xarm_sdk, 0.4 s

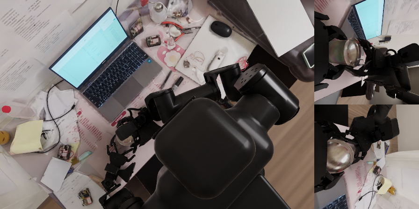R 239 144 82, 12 68 -72, 98 -18 0, 94. L 235 135 57, 41 -90 -13, -91 -41 -1, 83. Camera 142 37 1217, 8 -8 -99, -73 -69 0
right.set_servo_cartesian([238.6, 143.6, 82.5, -179.7, -43.8, 79.4])
right.set_gripper_position(764)
left.set_servo_cartesian([234.8, 135.4, 57.2, -176.8, -82.3, -68.7])
left.set_gripper_position(674)

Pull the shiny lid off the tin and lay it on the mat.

right.set_servo_cartesian([246.3, 135.7, 121.3, -179.9, -45.1, 79.9])
right.set_gripper_position(663)
left.set_servo_cartesian([234.9, 136.5, 54.0, -180.4, -81.9, -64.6])
left.set_gripper_position(581)
